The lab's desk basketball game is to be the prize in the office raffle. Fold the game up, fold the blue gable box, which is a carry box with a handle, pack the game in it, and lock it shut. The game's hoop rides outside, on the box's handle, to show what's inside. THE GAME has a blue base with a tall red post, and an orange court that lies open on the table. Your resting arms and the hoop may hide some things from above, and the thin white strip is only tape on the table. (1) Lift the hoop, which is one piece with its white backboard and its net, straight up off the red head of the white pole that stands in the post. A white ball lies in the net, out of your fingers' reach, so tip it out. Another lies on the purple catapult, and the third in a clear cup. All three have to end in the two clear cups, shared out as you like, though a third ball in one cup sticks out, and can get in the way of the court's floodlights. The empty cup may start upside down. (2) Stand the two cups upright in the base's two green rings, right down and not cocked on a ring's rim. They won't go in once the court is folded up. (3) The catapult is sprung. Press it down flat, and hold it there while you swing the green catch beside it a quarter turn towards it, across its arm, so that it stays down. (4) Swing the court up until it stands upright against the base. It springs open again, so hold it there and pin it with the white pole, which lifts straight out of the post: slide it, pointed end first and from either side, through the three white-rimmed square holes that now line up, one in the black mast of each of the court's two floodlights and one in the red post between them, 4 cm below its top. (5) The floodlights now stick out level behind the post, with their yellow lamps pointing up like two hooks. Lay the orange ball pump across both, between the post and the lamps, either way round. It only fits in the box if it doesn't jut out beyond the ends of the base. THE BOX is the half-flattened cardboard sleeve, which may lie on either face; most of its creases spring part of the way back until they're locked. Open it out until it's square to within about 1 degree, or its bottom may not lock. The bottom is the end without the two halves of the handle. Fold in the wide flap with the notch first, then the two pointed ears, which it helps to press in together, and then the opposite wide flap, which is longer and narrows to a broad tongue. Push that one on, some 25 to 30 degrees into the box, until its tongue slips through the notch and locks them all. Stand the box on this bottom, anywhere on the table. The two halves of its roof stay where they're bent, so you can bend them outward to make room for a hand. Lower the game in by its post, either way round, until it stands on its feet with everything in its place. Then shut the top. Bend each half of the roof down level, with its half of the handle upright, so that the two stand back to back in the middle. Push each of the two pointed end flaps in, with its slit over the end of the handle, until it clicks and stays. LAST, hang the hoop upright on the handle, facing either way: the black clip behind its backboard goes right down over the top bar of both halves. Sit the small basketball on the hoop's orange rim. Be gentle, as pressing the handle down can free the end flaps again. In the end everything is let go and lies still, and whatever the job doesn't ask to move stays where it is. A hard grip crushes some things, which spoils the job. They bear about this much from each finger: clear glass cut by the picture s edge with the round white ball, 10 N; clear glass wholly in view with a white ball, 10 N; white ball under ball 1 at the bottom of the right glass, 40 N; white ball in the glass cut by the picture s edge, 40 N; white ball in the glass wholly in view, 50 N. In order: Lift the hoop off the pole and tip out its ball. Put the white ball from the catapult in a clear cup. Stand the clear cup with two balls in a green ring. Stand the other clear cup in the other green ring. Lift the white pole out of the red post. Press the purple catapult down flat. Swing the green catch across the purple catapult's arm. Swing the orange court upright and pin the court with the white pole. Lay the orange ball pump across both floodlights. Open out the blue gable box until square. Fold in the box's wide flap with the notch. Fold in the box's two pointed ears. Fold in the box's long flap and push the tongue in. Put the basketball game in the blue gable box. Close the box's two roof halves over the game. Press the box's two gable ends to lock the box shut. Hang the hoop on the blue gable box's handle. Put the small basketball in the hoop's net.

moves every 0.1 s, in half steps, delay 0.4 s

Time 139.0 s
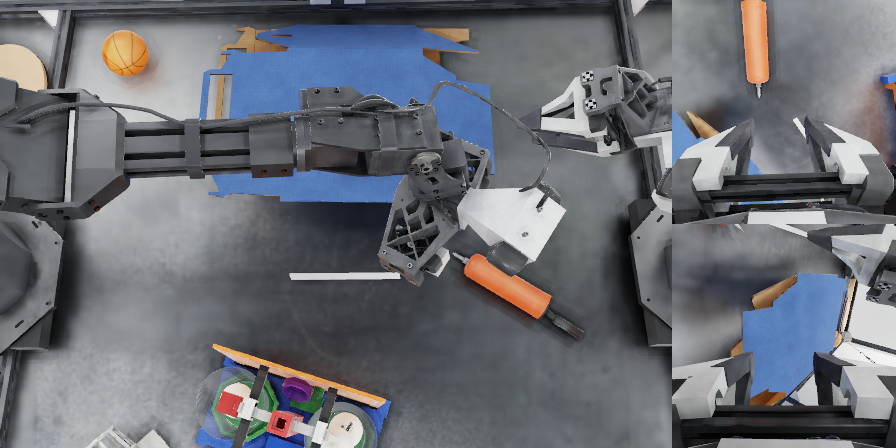C573 R547661329417556505556583505048 L524668295522596484445498416051

R497538510489504501500 L525500495
R496536507491504501500 L523498493
R498538508489504501500 L523502495
R497534503489504501500 L521498494
R497532503489504501500 L519496494
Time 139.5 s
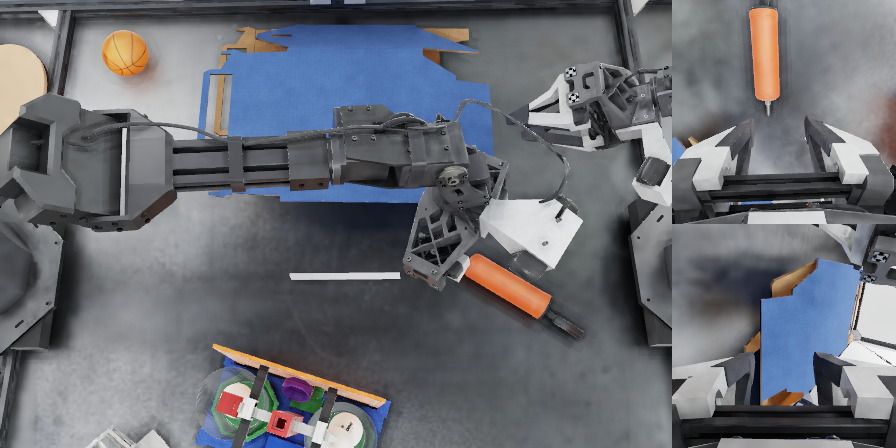C573 R546669334417556503556583503048 L531676295522596484445498417051

R497530501489504501500 L519494494
R500530500489502501500 L517492493
R500530500489502501500 L519492494
R498524499491502501500 L515488494
R499520497491504501500 L509484492
